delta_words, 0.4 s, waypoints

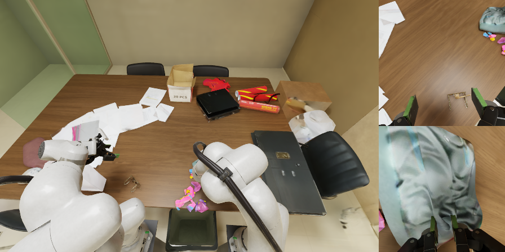R 157 1105 497, 15 98 8, 83 -18 52, 25. L -441 815 488, 42 79 45, 74 0 -67, 88. Camera 1187, -1 77 64, 100 1 0

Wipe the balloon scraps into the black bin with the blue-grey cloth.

R left 54 down 3 away 49 ccw 28 close 25 L right 0 tipaway 0
